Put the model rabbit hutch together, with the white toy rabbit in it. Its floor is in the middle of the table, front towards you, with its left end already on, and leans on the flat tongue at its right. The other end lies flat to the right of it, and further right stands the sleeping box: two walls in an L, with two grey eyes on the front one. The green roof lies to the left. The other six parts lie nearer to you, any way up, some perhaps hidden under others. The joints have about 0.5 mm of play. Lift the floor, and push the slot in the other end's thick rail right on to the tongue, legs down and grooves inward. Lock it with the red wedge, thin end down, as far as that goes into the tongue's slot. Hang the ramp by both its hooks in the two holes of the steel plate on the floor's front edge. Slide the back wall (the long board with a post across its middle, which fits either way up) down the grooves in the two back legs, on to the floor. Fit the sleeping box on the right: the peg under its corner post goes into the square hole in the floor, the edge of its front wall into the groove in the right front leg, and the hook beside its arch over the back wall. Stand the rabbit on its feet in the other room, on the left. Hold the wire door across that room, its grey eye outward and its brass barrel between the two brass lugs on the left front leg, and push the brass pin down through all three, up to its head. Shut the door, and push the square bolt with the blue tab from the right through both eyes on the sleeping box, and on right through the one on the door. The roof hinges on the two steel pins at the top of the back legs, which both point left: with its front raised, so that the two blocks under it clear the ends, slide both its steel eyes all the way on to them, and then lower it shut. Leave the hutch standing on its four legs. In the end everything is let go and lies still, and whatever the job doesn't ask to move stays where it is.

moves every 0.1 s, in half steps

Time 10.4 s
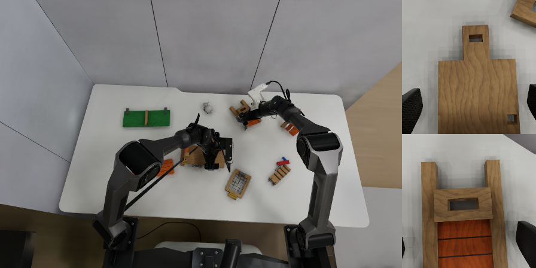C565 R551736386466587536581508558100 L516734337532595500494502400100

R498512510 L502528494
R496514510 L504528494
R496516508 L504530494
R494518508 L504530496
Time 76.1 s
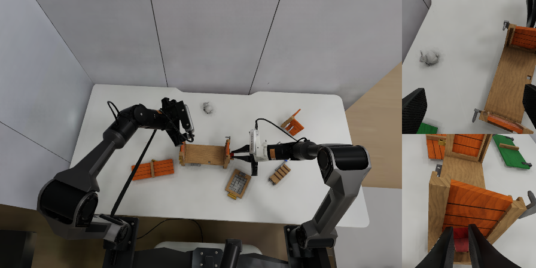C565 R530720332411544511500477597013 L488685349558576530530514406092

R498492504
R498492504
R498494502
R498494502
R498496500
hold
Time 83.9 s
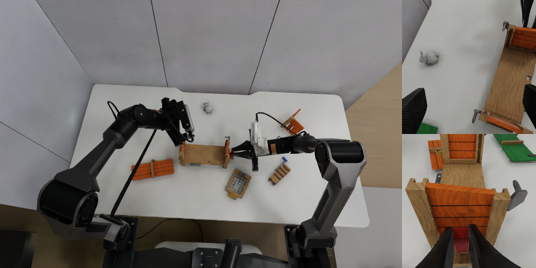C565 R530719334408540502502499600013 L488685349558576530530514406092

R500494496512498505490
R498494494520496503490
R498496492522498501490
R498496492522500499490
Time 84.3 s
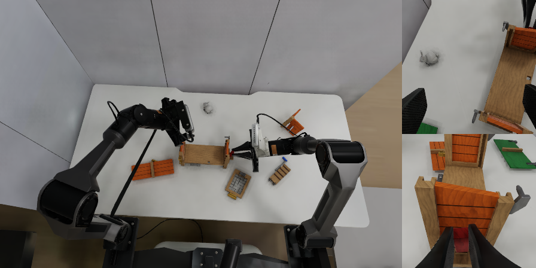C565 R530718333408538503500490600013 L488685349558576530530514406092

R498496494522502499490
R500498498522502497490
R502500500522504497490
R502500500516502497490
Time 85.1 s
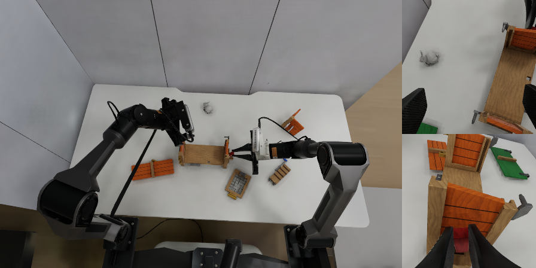C565 R530718332407537508500477597013 L488685349558576530530514406092

R498500500502506496490
R496500498500508494490
R496502496498512492490
R496504496498514490490
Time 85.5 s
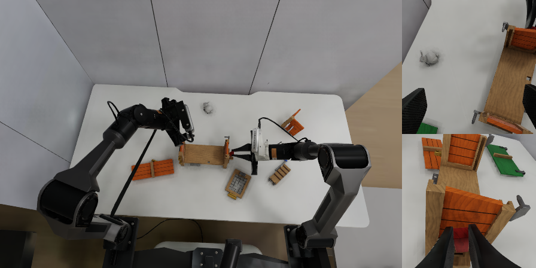C565 R530717332409539513504477597013 L488685349558576530530514406092

R498506496498510492490
R498510498498506494490
R500510498
R500510498
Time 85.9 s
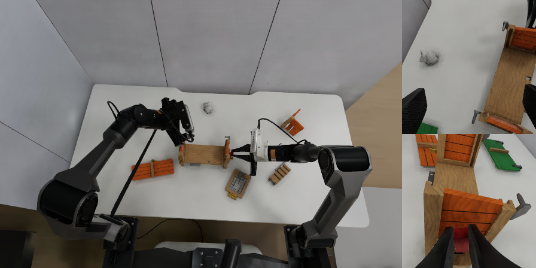C565 R529717333410541516507478597013 L488685349558576530530514406092

R500510496
R500510496
R498510494
R498510492
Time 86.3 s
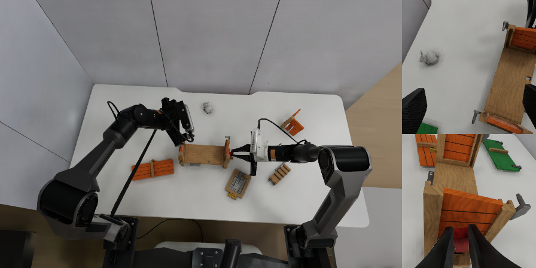C565 R529718333410541516507477597013 L488685349558576530530514406092

R498510492
R498510490
R500512492
R500514492
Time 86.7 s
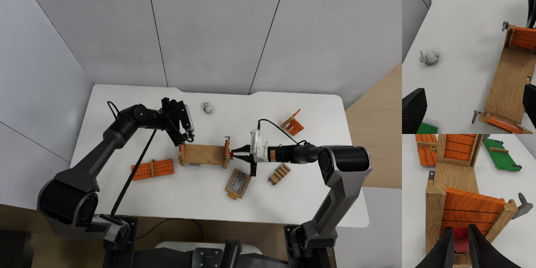C565 R529718332410541517507477597013 L488685349558576530530514406092

R500514494
R500512494
R500512494
R500512494
R500512494
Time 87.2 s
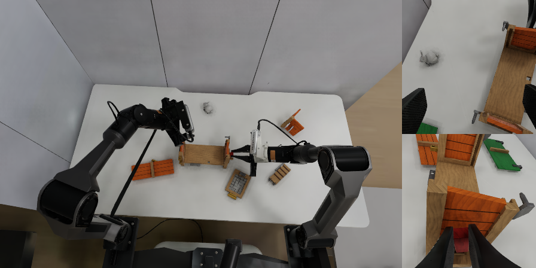C565 R529718332410541516507477597013 L488685349558576530530514406092

R500510494
R500508496
R500504498
R500504498
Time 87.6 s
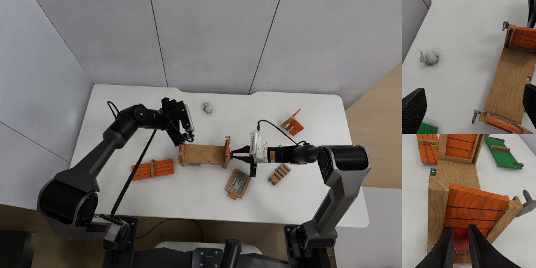C565 R529719332410541516507477597013 L488685349558576530530514406092

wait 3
R502502502496500500490
R502502506492500498490
R502502508490500500490
R502498510488498501490
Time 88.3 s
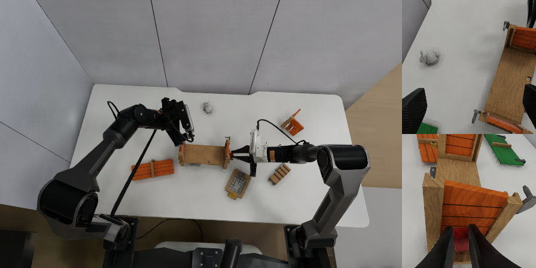C565 R529720332411542515508482598013 L488685349558576530530514406092

R500498510488498503490
R502496508486498503490
R502498510482500503490
R503500512480500503490
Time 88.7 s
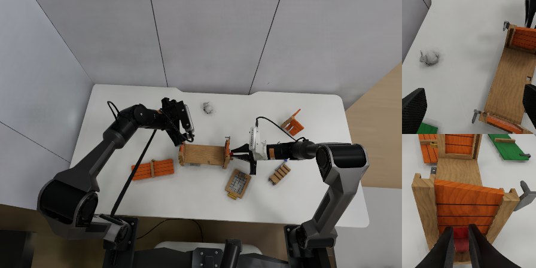C565 R529720333411543511507490599013 L488685349558576530530514406092

R501500512480498503490
R501500512482498503490
R500498508490498504490
R500496506
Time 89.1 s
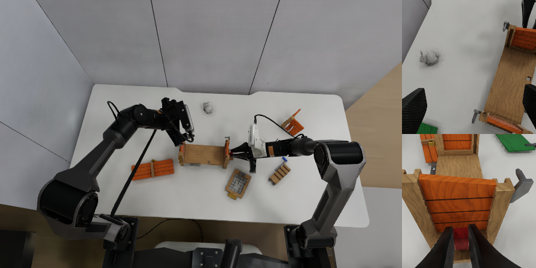C565 R529722334410544506507500600013 L488685349558576530530514406092

R502494506
R502492504
R500492504
R500492504
R502492504
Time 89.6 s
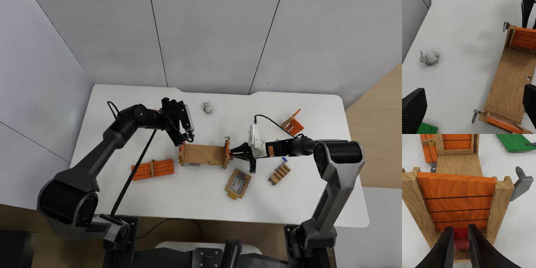C565 R529722334410544506507500600013 L488685349558576530530514406092

R502492504
R500492504
R500494504
R500496504
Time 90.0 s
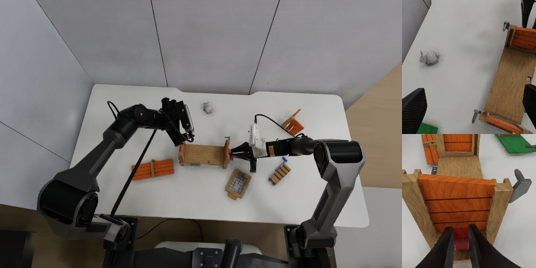C565 R529722334410543505506500600013 L488685349558576530530514406092

R500496504
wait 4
R498504498
R498510496
R498510496
R498514496
R496518496
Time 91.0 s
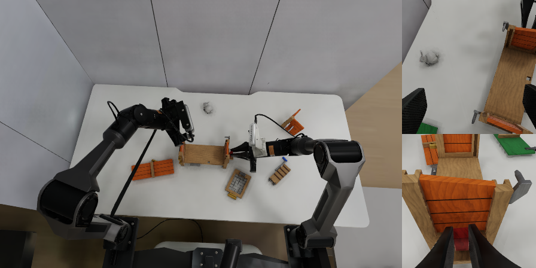C565 R529722334410542506506499600013 L488685349558576530530514406092

R496522498
R498526500498504498490
R500522500
R500516498
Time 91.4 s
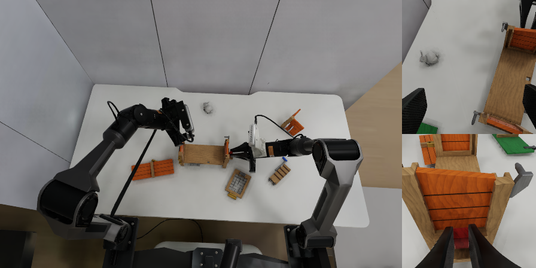C565 R529723335409541506507499600013 L488685349558576530530514406092

R500514496
R500514496
R500514496
R500514496
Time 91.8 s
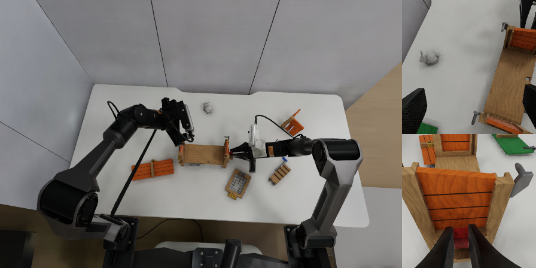C565 R529723335409541507507499600013 L488685349558576530530514406092

R500514498
R500512498
R500512498
R502512498
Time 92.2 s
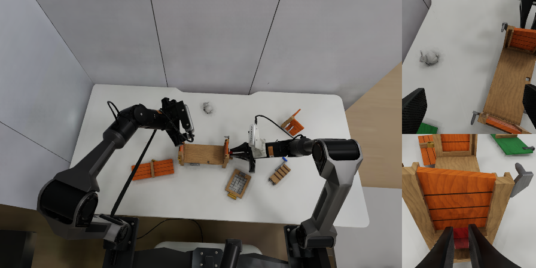C565 R529723335409541507507499600013 L488685349558576530530514406092

R502512498
R502510498
R500508498
R500508498
R502508498
R502508498
R502508498
R502508498
R502506498
R502506498
R502506498
R502506498
R502506498498500496540
R502506498498500498540
R500498498500498500540
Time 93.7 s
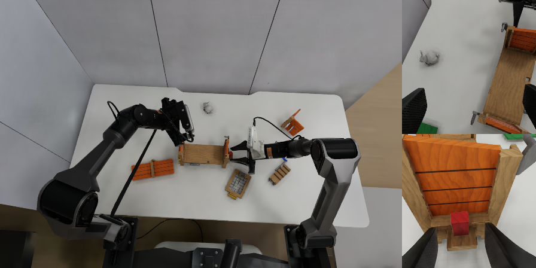C565 R530728334412546508509500600049 L488685349558576530530514406092

R494476498502496508520
R494474500502498508506
R494476502502498508500
R496480504504498506500
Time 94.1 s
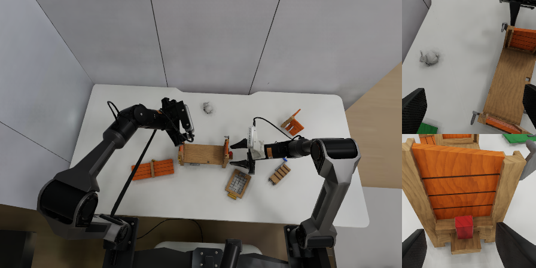C565 R529727334410544506507501600062 L488685349558576530530514406092

R498486504
R500460504
R500434504504500502500
R505432524502514500500
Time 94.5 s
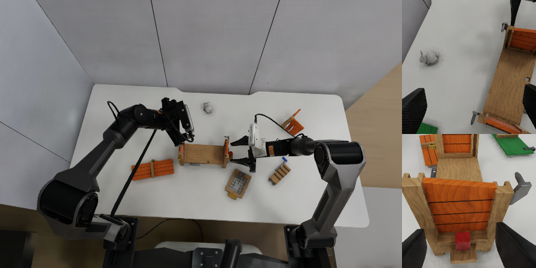C565 R529719335410543507507498600062 L488685349558576530530514406092

R508448542500528500500
R517476557496540496500
R525498569494548492500
R533510570494552490500
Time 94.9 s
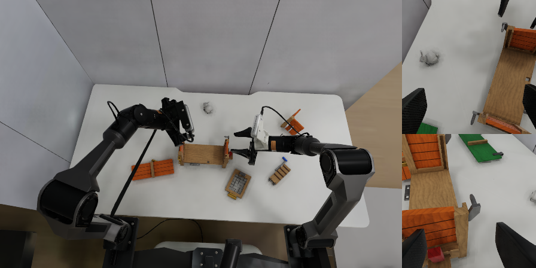C565 R531713343413544524526498597062 L488685349558576530530514406092

R539514566492552490500
R543516560490552492500
R547516556488552493500
R550518550488550493500
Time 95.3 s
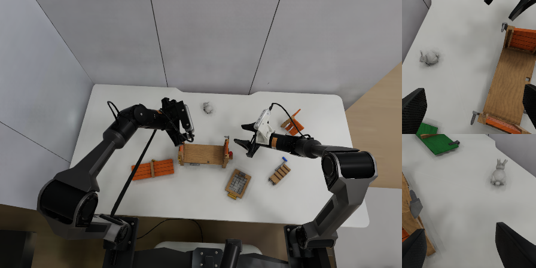C565 R537715352423548542548501588062 L488685349558576530530514406092

R554518545486550493500
R558520537484550493500
R562522531482550493500
R563526523480550495500
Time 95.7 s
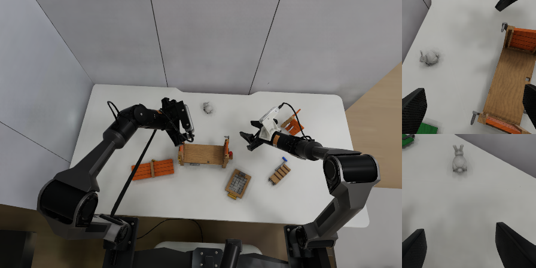C565 R545716359438553557570504572062 L488685349558576530530514406092

R565526517480550495500
R567528511478548495500
R568530505478548495500
R570532499476546495500
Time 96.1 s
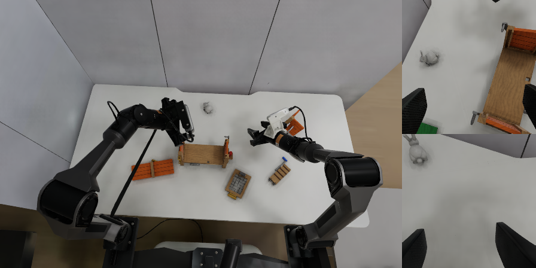C565 R555719362455561566586509550062 L488685349558576530530514406092

R572534495474546495500
R574534488474546493500
R575534484472546493500
R575536478470544493500
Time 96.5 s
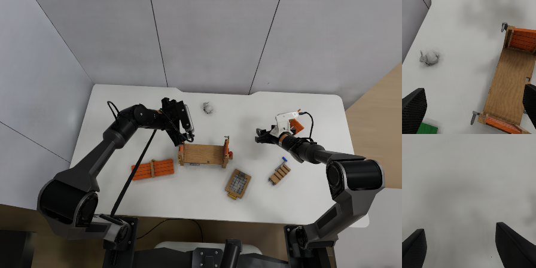C565 R567724361475571566596511524062 L488685349558576530530514406092

R575536472470542493500
R573534469468542496500
R573530469468544498500
R566528463468542498500
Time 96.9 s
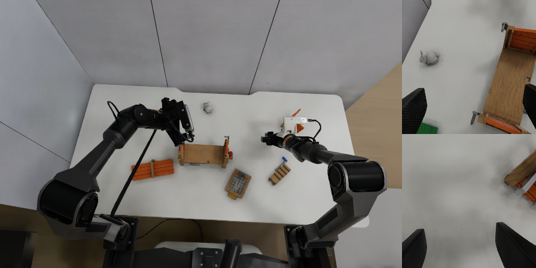C565 R576729357489581558599512503062 L488685349558576530530514406092

R562526459468542498500
R556524453466540500500
R552520449464540502500
R541518444464538506500
